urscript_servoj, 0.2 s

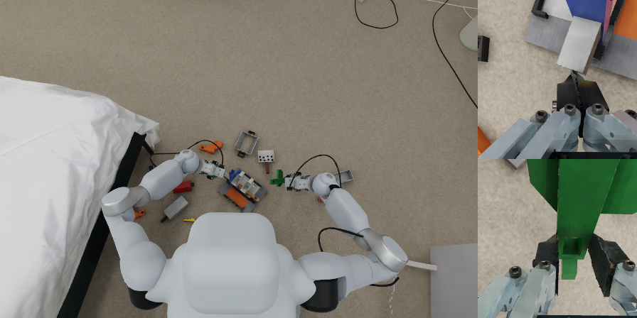R joints -44 38 -14 83 -14 -1 -39, 440 -249 97, 31 39 -87, 94 0 34, 26. L joints 13 -58 51 -65 3 -3 41, 475 68 73, 8 -49 -87, -92 30 -26, 0. Camera 43 -14 1495, 34 0 -94, 1 -100 0
servoj([-0.7700, 0.6687, -0.2470, 1.4476, -0.2417, -0.0170, -0.6846]) # right
rq_move(189) # right
servoj([0.2215, -1.0045, 0.8841, -1.1412, 0.0573, -0.0592, 0.7225]) # left
rq_move(255) # left

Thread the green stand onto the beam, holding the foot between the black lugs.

servoj([-0.8425, 0.6613, -0.2280, 1.5019, -0.1930, -0.0402, -0.6361]) # right
rq_move(221) # right
rq_move(254) # left
